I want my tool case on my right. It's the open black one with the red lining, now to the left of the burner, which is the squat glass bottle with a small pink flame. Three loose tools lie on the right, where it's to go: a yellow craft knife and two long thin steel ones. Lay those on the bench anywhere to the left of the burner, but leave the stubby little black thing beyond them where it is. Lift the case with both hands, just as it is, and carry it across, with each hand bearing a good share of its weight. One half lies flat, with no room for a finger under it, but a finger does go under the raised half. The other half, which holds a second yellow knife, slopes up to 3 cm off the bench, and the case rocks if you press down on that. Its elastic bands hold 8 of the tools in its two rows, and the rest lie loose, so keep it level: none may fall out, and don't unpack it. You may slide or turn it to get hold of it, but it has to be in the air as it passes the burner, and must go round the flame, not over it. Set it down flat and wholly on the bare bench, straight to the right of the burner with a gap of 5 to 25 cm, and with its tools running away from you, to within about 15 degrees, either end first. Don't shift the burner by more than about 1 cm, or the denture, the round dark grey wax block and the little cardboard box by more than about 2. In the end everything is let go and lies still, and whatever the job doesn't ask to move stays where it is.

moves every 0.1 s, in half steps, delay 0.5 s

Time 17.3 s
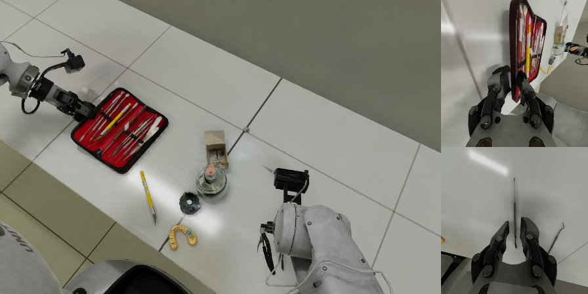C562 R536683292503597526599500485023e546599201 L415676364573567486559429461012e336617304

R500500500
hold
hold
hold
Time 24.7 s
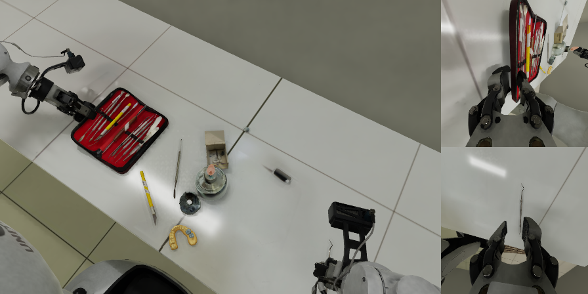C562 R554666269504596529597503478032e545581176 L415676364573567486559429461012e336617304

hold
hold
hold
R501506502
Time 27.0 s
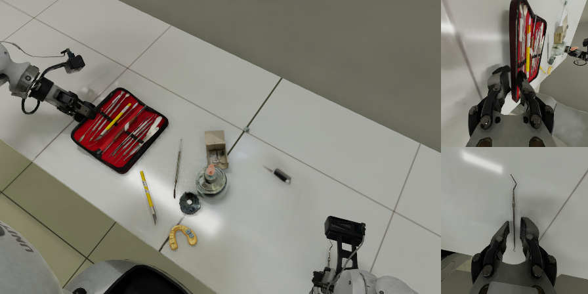C562 R558684267506597526597501476022e546586181 L415676364573567486559429461012e336617304

hold
hold
hold
R495484503
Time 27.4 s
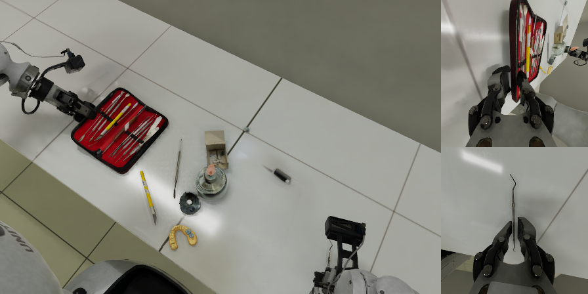C562 R558684267506597525597500476008e546586181 L415676364573567486559429461012e336617304

R492468505
R486428519
R482398526502498499496
R473378539504494499496
R470372541504496499496
R451386561505496497496
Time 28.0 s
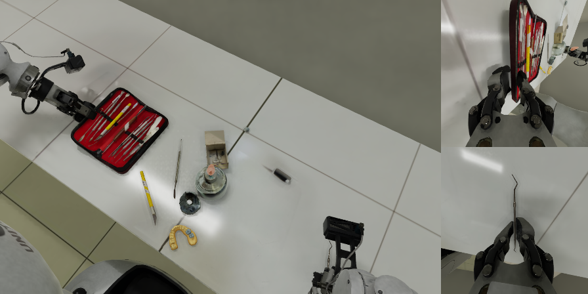C562 R557683266505597525597501477004e546586181 L415676364573567486559429461012e336617304

R435404576505494497496
R414430588504490499496
R411444594503490498496
R405462596502490499496e508530614
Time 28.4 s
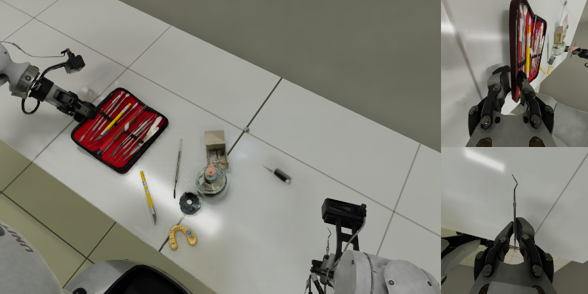C562 R552664270504597524598501478004e547583181 L415676364573567486559429461012e336617304

R403472597503492501496
R404486594503492501496
R404492594502492499496
R406500590500492500496
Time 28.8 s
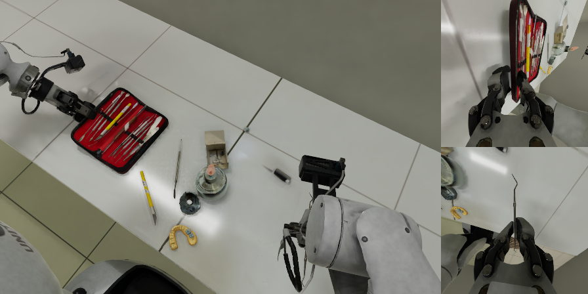C562 R538648284504597525598501481004e549585192 L415676364573567486559429461012e336617304

R406504590500492500496e466486616
R408514586502494499496e459482608
R415518585501494497496
R420534579500494500496
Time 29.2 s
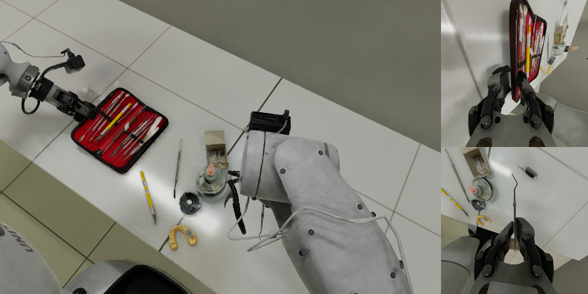C562 R519644303503597525599500487004e548589216 L415676364573567486559429461012e336617304

R423544577500494500496
R437568561e441518563
R445582551500496500496e444526549
R463598534
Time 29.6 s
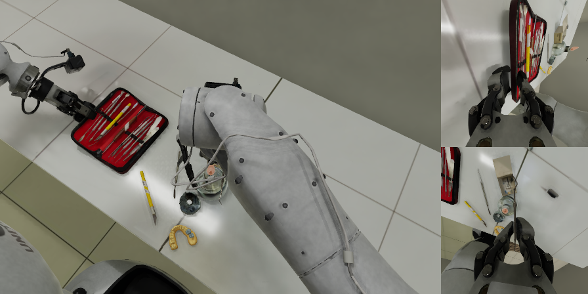C562 R500647321502597526600500492004e541589239 L415676364573567486559429461012e336617304

R469604525498498501496
R476600518
R479590516499498498496
R487560509
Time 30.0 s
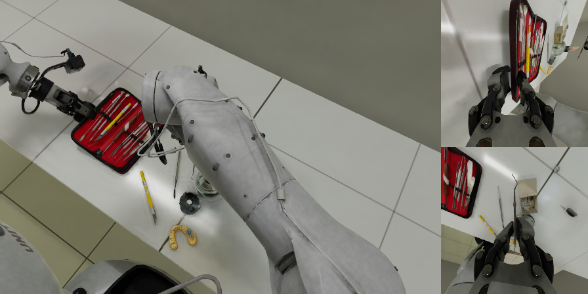C562 R485657335501596526600501495004e529593254 L415676364573567486559429461012e336617304

R494538502
R502514503500502500515
R501504502500500500515
R501498502501500502511
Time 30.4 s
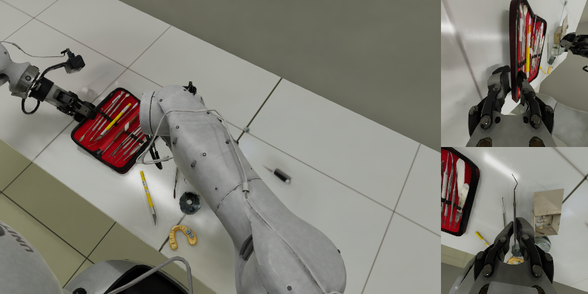C562 R479677341500597526600500497004e519601258 L415676364573567486559429461012e336617304

hold
hold
hold
hold
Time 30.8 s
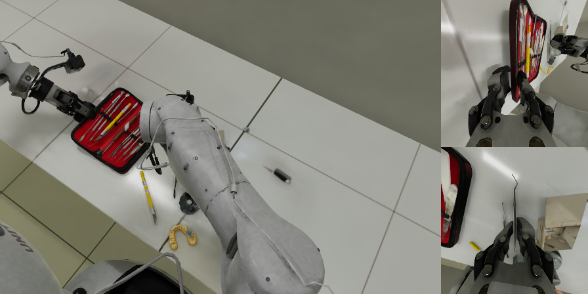C562 R478684341501597526600500498011e515605259 L415676364573567486559429461012e336617304

hold
hold
hold
R497484502502504503500
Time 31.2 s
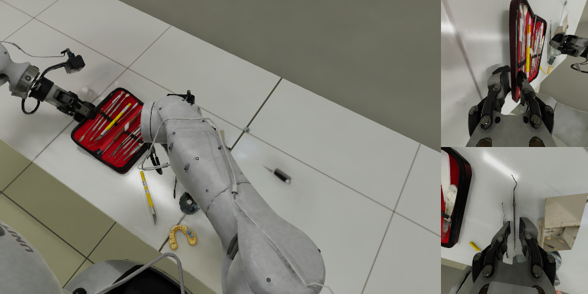C562 R478684342501597526600500497018e515605259 L415676364573567486559429461012e336617304

R494470502504506509500
R486442507512514521512 L497502499499502498500
R481422510518522531512 Le493486512
R468434514523528542518 L498506501497500495500e494484513
R460458512525532548512 L498508501496500493500
R455480508524534551515 L498512501492500491500
R453490509523532550510e462598424 L497512502491500489500
R454500506521532551513e443596425 L498512501492500488500
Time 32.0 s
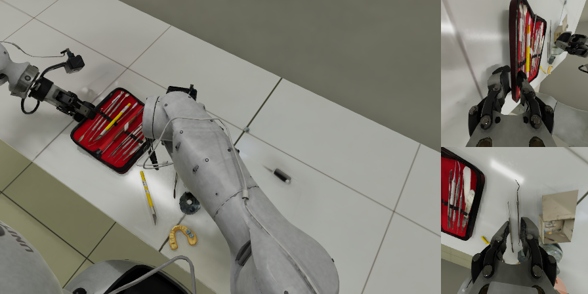C562 R476675343492595532599511490025e519606255 L414676364573567486558428461012e337616304

R452504507521532551509 L498512501493500490500e507494514
R458514506518530546509 L498512501493500493500e504490517
R462522504517526541505 L496512501495500496500
R474526500513518530500 L497508499
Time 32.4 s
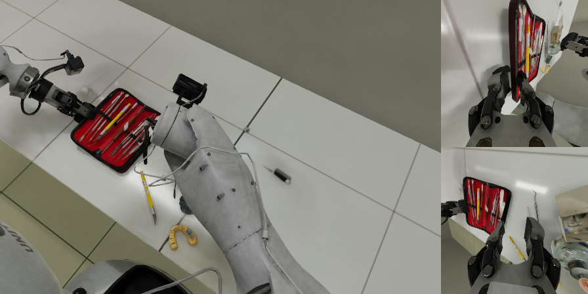C562 R468666347472580553585546475045e520618243 L414677365577562483554424464012e337615306

R483532497507514522500 L499506498498500497500
R494518499502508511500 L499504498
R495510496 L499504498e497492507
Le494490506
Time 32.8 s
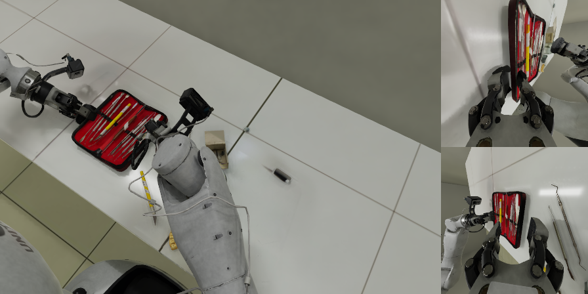C562 R460666350463559572559575470058e509633230 L414679365581555480548418467012e339615309

hold
hold
hold
hold
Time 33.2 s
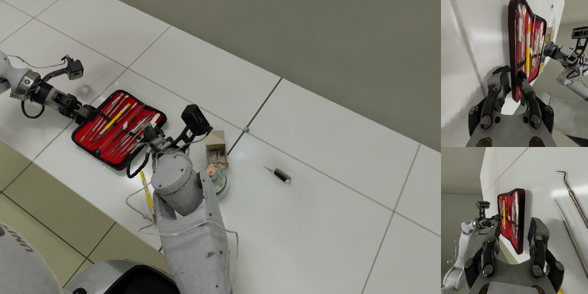C562 R457670349462550578547583469059e502638224 L414679365582553480546417469012e340615309

hold
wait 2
R498504504
R492508505
R485518510
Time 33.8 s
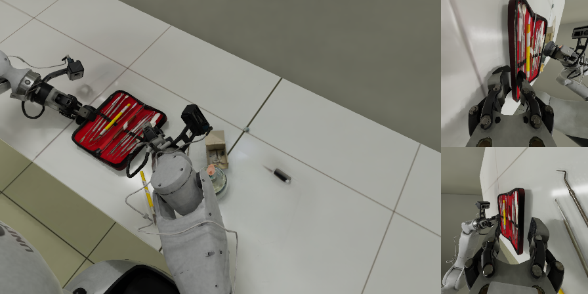C562 R457670349462550578546583469059e502638224 L414680365582554480546417468012e340615310

R480528513
R477526515 Le493486507
R472518516 Le492484510
R473506518
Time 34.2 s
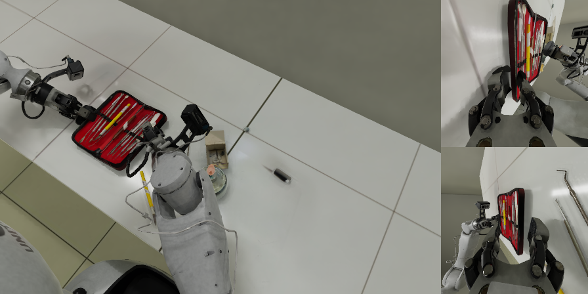C562 R456670350462550577546583469059e501638225 L414680365582554480546417468012e339614310

R475502516
R482500512 L500498500
R487498509 L503498501
R492492505 L503488501
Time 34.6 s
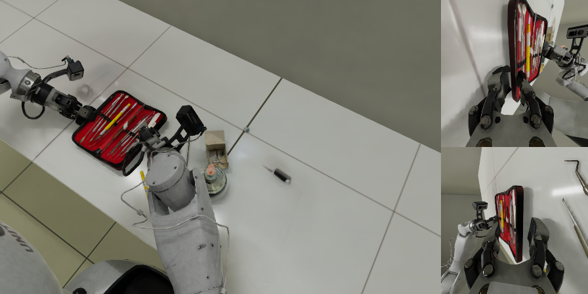C562 R452674352462550577546583469059e498638227 L414680365582553480546417469012e339613310

R493486504 L502478499
R496476501 L503464501e477474505
R497468499 L504456499e476470506
R497468499 L503460498499500498500
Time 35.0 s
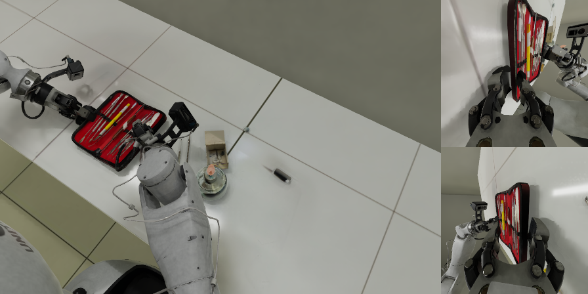C562 R448675355462551577546583468060e495638230 L413680365582554479547417468012e338612311

R500472500 L503464498
R500476500 L503474501
R498482501 L503482501499500496500
R498490501 L503490501
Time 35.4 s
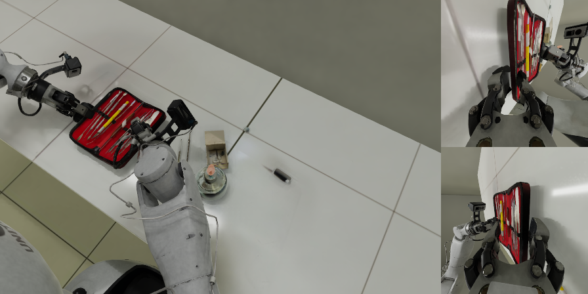C562 R448673355462551577547583468060e495638231 L413675365582554480547417469012e336610311

R498494501 L501494502
R498496501 L501496502
R498496501 L503496501
R498496501 L503496501
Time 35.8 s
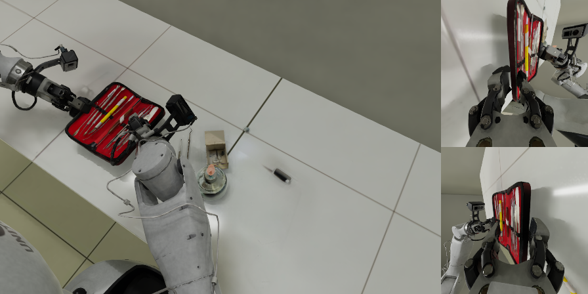C562 R448669355462551577547583468060e496638231 L414670365582554479547417469012e333607311

R498496501 L503496501
L503496501
hold
hold
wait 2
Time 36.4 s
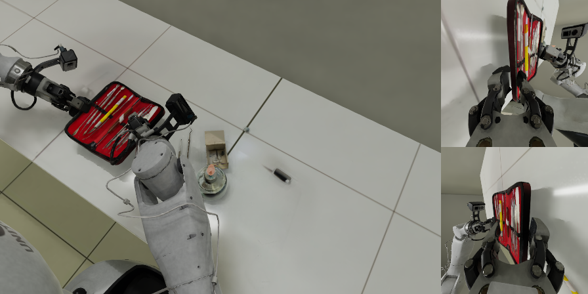C562 R448668355462551577547583469060e496637231 L414669365583552479546416470012e333607311

hold
R502494503 L503494505
R507488507 L505488508499500498500
R513476516 L512476518
R520468523 L516468525497500499500
R535462535 L532464534
R548464540 L546464541
R569476543 L565474544e549500542
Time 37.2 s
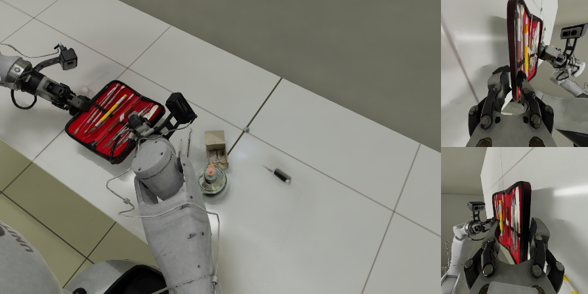C562 R448667356462550578547583469060e497637232 L414668365583552479545416470012e333606312

R579484544 L576482543e560500544
R587494541 L583492539
R590498539500500500500 L587494538
R593502532 L590498532
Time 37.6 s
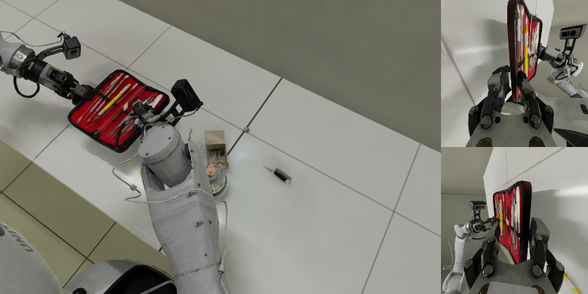C562 R453660361461550577546583469060e499634236 L419662370583551478545415471012e337606315

R597502527 L591496526
R598502515 L593498513
R599502505 L595498502
R600502492e524488496 L594498491
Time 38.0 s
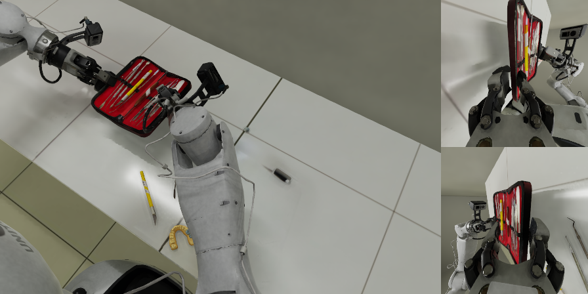C562 R468657369461550577546583470060e504629242 L433659379583551479545415471012e349607323

R599502483e525490491 L593498482
R596502475 L590500472
R593504467497500499500 L588500466500500500500
R592502461 L586500460
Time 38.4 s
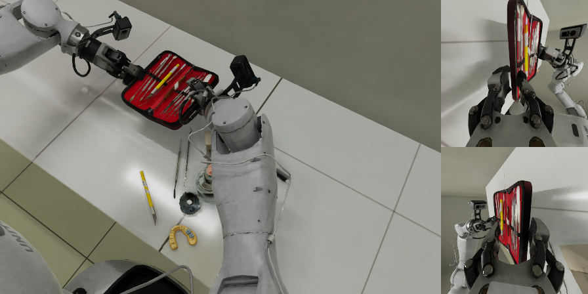C562 R485657373460550577546583470060e511624245 L451659383583551479545415471012e364608328

R591502460 L586500456
R587504455 L582500451
R588502452 L581500449
R587502450 L579500446
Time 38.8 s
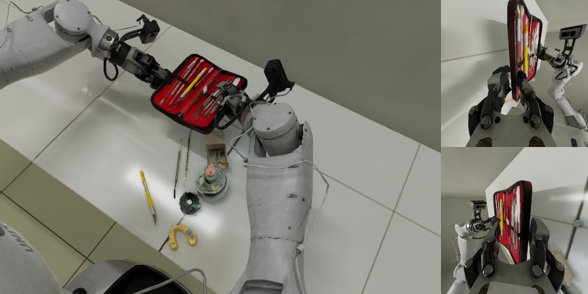C562 R504657369460550577547583470060e516622243 L470659379583551479545415471012e374609329

R584504450e518500474 L579502446
R584506450e517498475 L579500446
R584506450 L579500446
R585504447 L579500446
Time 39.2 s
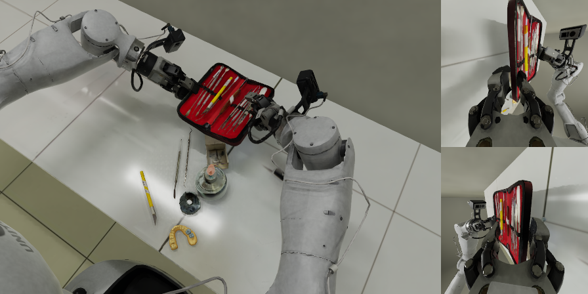C562 R518657362460550577547583470060e523620238 L484659372584551480545415472012e380612327

R585502447 L579500446
R581502445 L575500443
R579502441 L573502440
R575502436 L570502435
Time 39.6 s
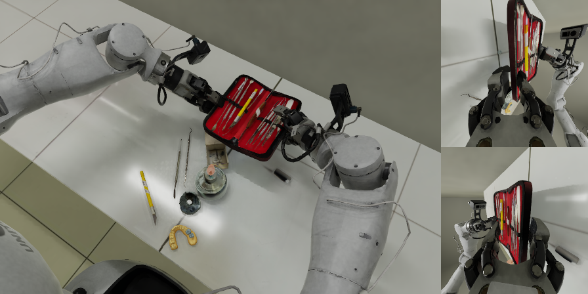C562 R536657351460550577547583471060e528619232 L502659360584551479545415472012e389614324

R573502433 L567502430500500500500e542512465
R565504428 L559504426e535516463
R559504423 L553504420
R548508416 L542506415
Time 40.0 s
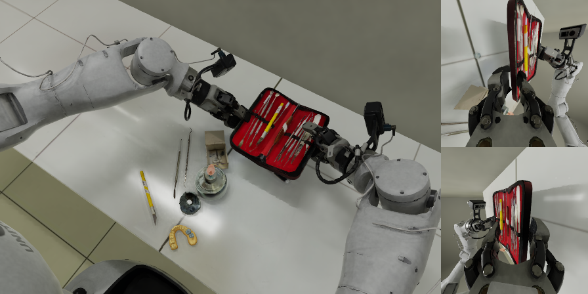C562 R552658340460550577547583470060e533616228 L518659350584551479544415472012e399614321

R539512410 L534508410
R527512406 L521510405
R517512402 L510510402
R506514403 L501512403
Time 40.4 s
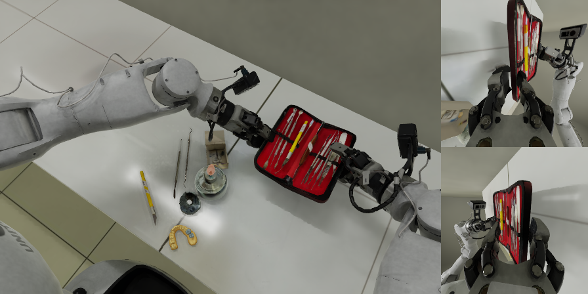C562 R564657327460550577547583471060e537613222 L530659336584550480544415472012e407616314

R502516405 L497512404
R500520412 L495516412
R500524416 L496520417
R498532427 L494530430e490526456
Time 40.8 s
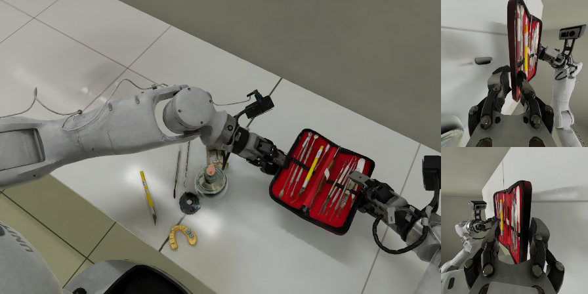C562 R571658310460550577547583471060e539613210 L536660319584550480544415472012e408621308

R497538437 L493538438e491522458
R496546457 L490548456501500504500
R496550472 L491554472504500507500
R495546482e498502501 L492552484504500507500
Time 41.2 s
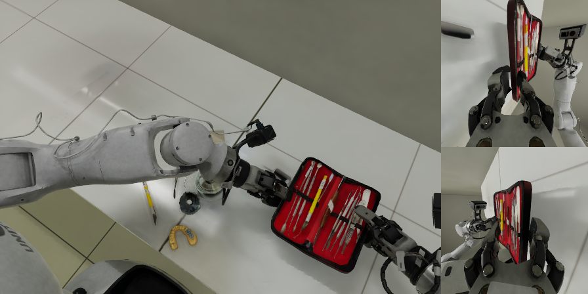C562 R571660295460550577547583471060e538614195 L536662304584550480544415472012e405626301

R496544486e501502504 L492550488504500507500
R500532488 L496538493
R502520496 L497528495
R509508496 L499514498
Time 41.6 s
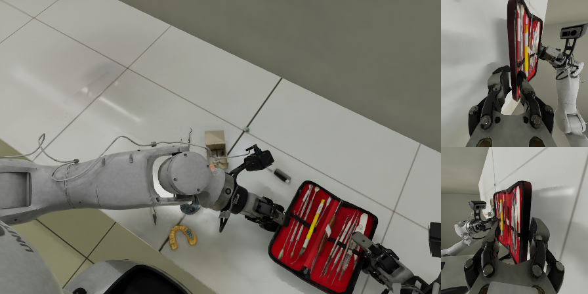C562 R570667283460550577547583471060e536613187 L535668292584551480545415472012e404630294

R513504491 L499506498503500505500
R518500488 L501498497507502510500
R520500487 L503492498508502512500
R523500487 L503490498509502511500
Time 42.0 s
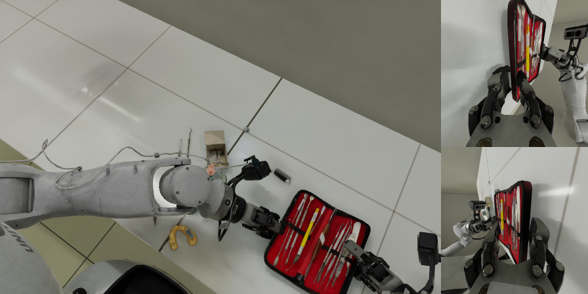C562 R568675281460550577547583470060e536614188 L534678290582554481548417470012e404631292

R521502488 L503492498509500511500
R519502490 L503492498508500512500
R517502489e513486508 L503492498508502512500
R513502491e513484506 L502496499507502507500
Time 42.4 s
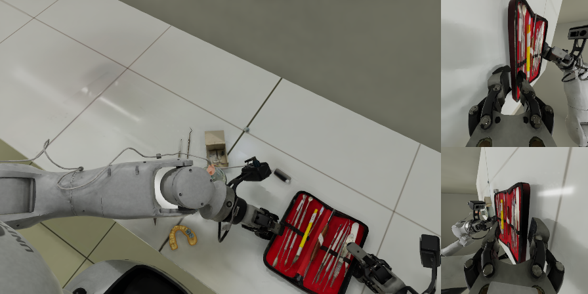C562 R570676280460550577547583470060e536615189 L533679290580557482551420469012e405630292

R514504488 L502498499505500504500
R511504491 L500502500502500503521e503492512
R507502493 L500500500501500502521e503492515
R504502495 L499504506504500502514
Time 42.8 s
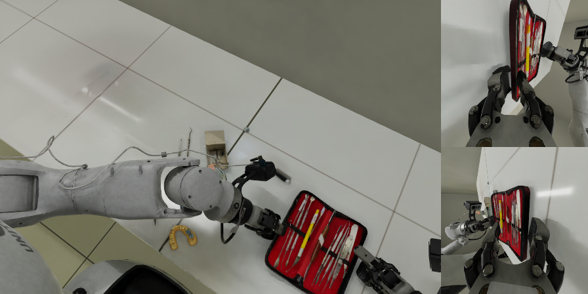C562 R573675278460550577547583471060e537614191 L534677289574565486558426464012e408628293

R504502495 L496506505
R504504495 L498504501
R504502495
R502502496
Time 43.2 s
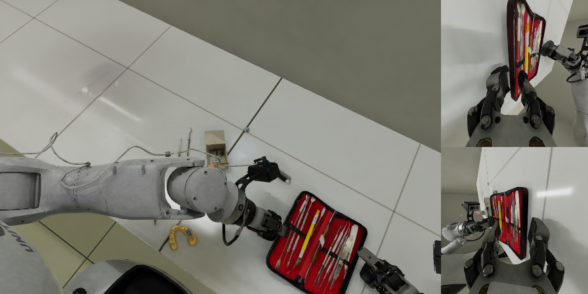C562 R575675277460550577547583471060e538612192 L535676288573567486559428463023e409627295

hold
hold
hold
R502486499 L489490502
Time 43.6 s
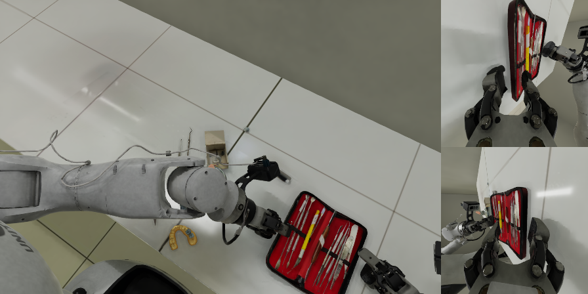C562 R575675277460550577547583470060e538612192 L535676289572568487560429462031e410627295

R502472499 L479480504
R501446502501498497500 L472456509
R500430500 L469436511
R503416498500492488500 L482402524501502497509
R506416494497488481500 L494380535501502497509
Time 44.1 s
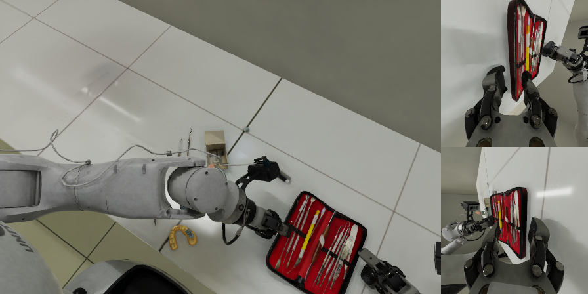C562 R575675276460550577547583470060e538612191 L534676289572568487560429462031e409627296

R507412496495486474500 L488382558508500497512
R508414495494484473500 L473396575515500497508
R507434496496486479500 L452430594523500499508
R507452500497492485500 L441452603526500500505e447478554
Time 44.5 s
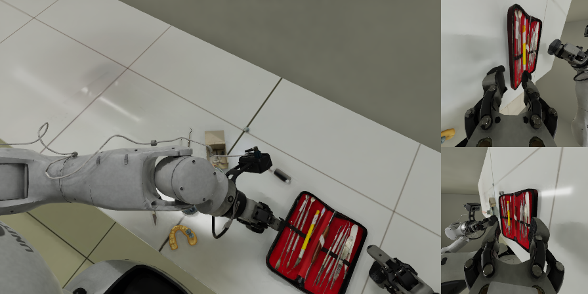C562 R576666277460551576547583470060e539608186 L529669291571569487561430462031e405628299

R501478502497496492500e507474496 L433474609529500500506e437482546
R499490503e505480497 L432478607529500500505
L428480609530500502506
L430480608530500502500
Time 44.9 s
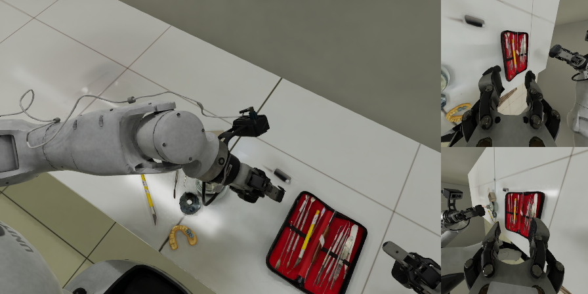C562 R577648275462561570564572472060e542597180 L524646303571569491560432457046e401621311

L436482599527500501505
L441484592526500502500e445486515
L457488566518500502500e463494505
L470492541510500501500
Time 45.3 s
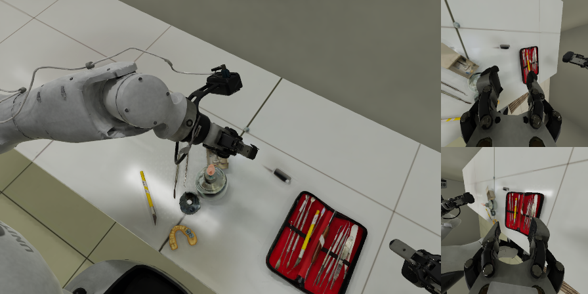C562 R578644275463564568568568473060e544593179 L510641324571571505561443445053e389617321

L485498517
L496498508
L500500500
hold
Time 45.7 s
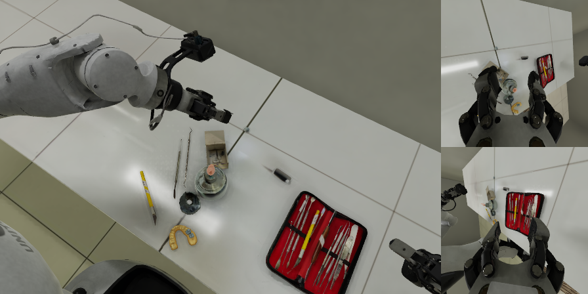C562 R578644275463564568568568473060e544593179 L498638343570570518561455435058e378612327

hold
hold
hold
hold
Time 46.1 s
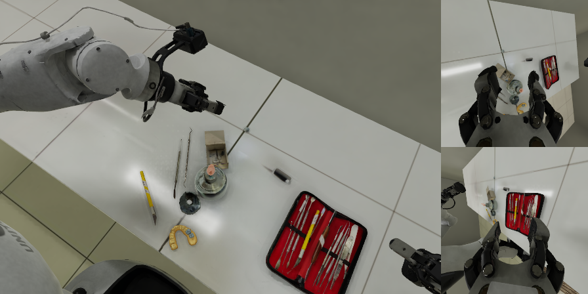C562 R578643275463563568568568473060e544593179 L495638347569569520561458433058e375611328

hold
hold
hold
hold
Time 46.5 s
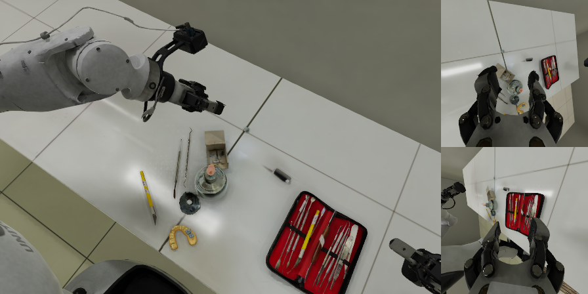C562 R578643275463563568568568473060e544593179 L495638347569569520561458433058e375611328

hold
hold
hold
hold
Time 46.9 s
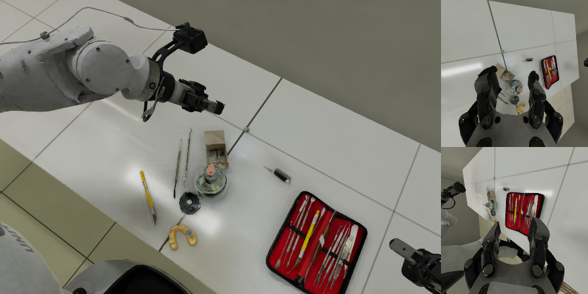C562 R578643275463563568568568473060e544593179 L495638347569569520561458433058e375611328

done
